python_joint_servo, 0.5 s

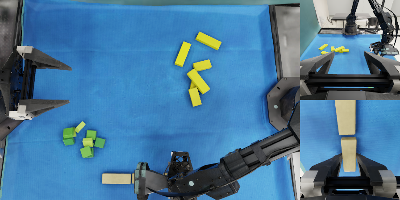R joints 29 28 8 0 56 30, -206 -91 16, 2 -3 -100, 100 -1 2, 28. L joints 0 -54 70 -1 -11 0, 0 181 278, 0 -99 -10, -100 -1 1, 68. Camera -158 8 801, 23 -2 -97, 0 -100 2
right.servo_j([0.503, 0.488, 0.134, -0.002, 0.978, 0.517])
right.gripper.move(0.028)
left.servo_j([0.003, -0.941, 1.228, -0.022, -0.189, 0.004])
left.gripper.move(0.068)

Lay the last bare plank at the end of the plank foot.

right.servo_j([0.504, 0.492, 0.123, -0.002, 0.971, 0.513])
right.gripper.move(0.019)
